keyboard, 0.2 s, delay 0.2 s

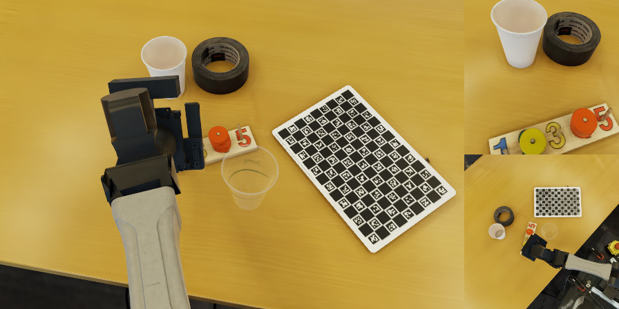R -103 640 383, 7 63 78, 100 -10 0, 74. Camera 755, -1 86 51, 100 1 0

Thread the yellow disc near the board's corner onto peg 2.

> d11 r6 s22 k1 q1 j1 x1
